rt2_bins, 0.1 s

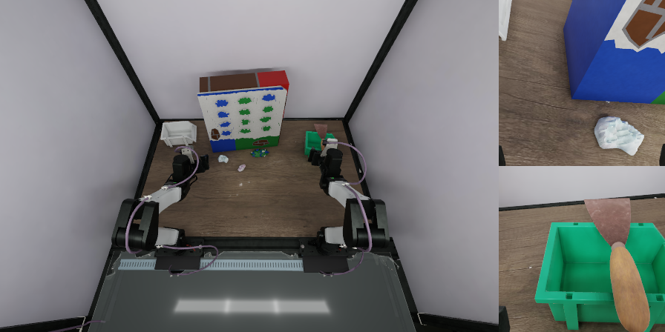R 402 -330 168, 93 -10 -36, -12 -99 -1, 78. L 381 245 134, 88 -18 -44, -2 -94 34, 76. Camera -168 0 958, 52 1 -85, 0 -100 -1

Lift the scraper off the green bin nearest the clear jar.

0 132 125 132 128 135 128 46 127 120 131 116 134 127 50
